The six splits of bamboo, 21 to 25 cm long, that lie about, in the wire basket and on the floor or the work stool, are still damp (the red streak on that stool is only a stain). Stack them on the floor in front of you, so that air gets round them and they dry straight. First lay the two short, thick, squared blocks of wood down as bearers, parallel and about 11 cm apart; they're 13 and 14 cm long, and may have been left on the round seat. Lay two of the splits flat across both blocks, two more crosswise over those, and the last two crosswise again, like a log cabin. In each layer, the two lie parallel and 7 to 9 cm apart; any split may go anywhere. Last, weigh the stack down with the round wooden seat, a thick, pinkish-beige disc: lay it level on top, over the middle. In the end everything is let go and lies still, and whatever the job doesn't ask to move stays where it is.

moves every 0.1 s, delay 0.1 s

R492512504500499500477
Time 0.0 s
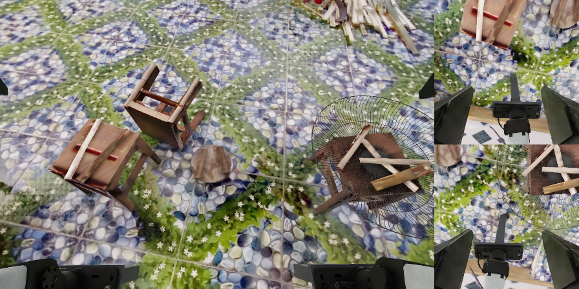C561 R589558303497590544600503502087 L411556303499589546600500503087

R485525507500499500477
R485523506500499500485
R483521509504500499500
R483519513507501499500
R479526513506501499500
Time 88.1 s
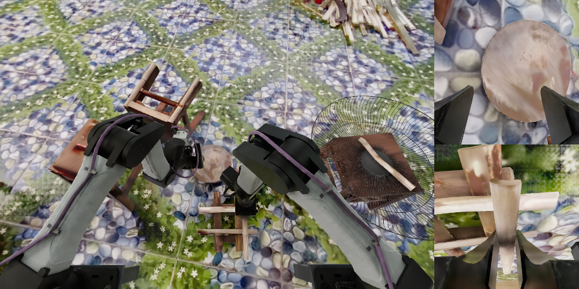C561 R529708280507600498600493498019 L476698340531565570594471484086

R477502510502498508490
R477500510502498508490
R477500510502498508490
R477500509501498508490
R478500509501498508490
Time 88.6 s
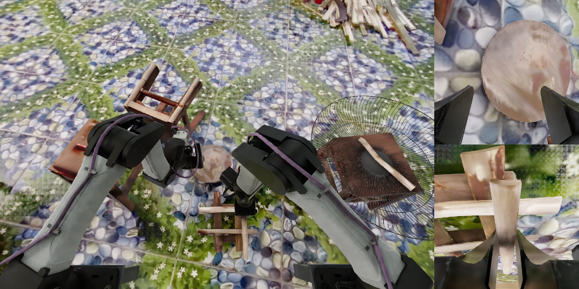C561 R528709281507600499600493499019 L476698340531565570594471484086

R480499508501499507490
R486499504500499505490
R493499501500500503490
R497499500 L499501499
L499502498
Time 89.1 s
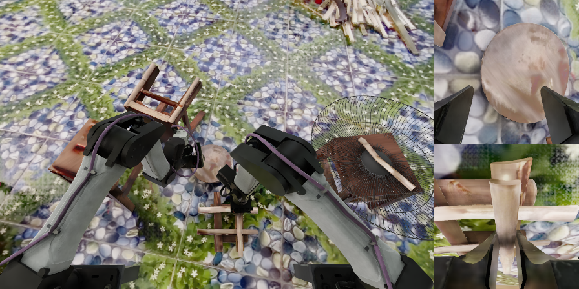C561 R523709283501600500600499500019 L477698341531564570594471484086

L499502498
L499502499
L499502499
hold
R502502498
R503505497
R503507496
R504507495
R504506494
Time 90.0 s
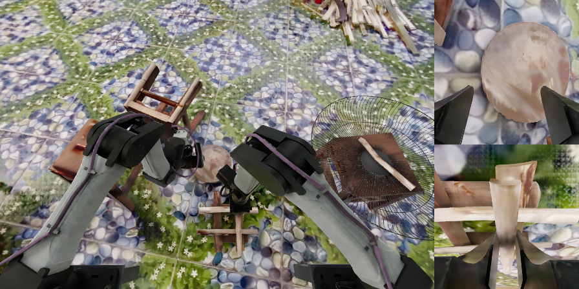C561 R522709284499600501600501500019 L477698340531565570594471484086

R504504496
R503503497
R503503497
R504503497
R503503497
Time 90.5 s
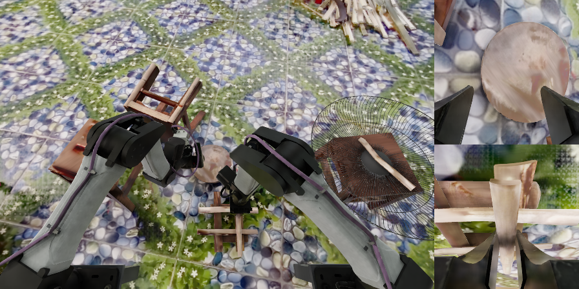C561 R522710283499600501600501501019 L477698340531565570594471484086

R502502497
R501501499
hold
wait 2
R500500500500500500527
R500500500500500500527
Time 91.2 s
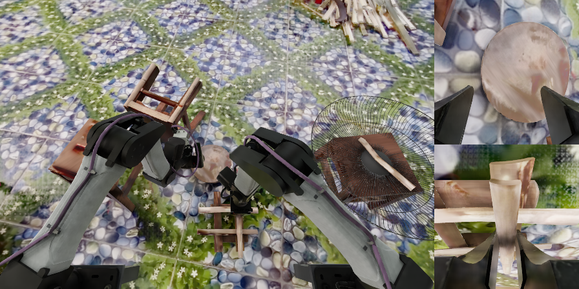C561 R523711282500600500600500500021 L477698340531565570594471484086

R500500500500500500523
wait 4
R497493502
R494486506
R494476505
R494467505
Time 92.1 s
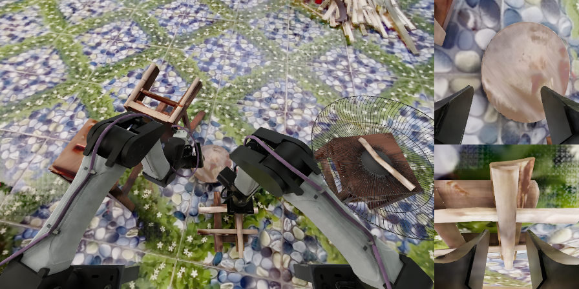C561 R523711282500600500600500500045 L477698340531565570594471484086

R500448508500498500500
R504434512
R515425514500495501508
R523424515500493500508
R534426515499492499506
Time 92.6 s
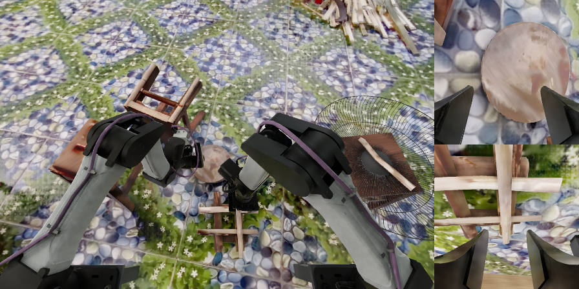C561 R525692283499600501600501502050 L477698340531565570594471484086

R539428511498491498500
R542429509498490498500
R543429507497489498500
R544430506497488498500
R545430504497488498500
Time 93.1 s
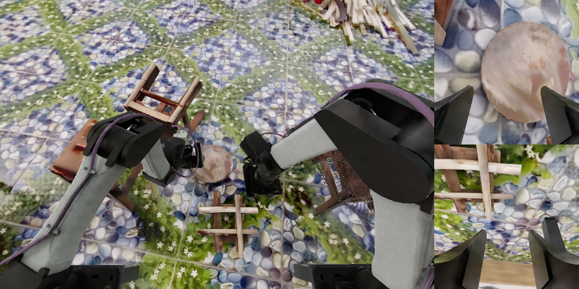C561 R538666290498600503600501508053 L477698340531565570594471484086

R548432502496488497500
R551433500495488497500
R556438500495487497500
R559441504495487498500
R555451508497488498500
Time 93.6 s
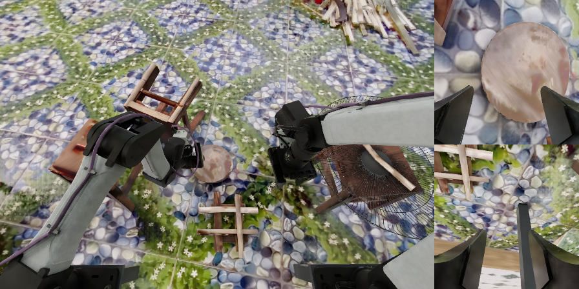C561 R555644294500600501599500516053 L477698340531565570594471484086

R550460509498488499500
R546468506498488499500
R534474504499490499500
R535477507500490500500
R538479511501490500500
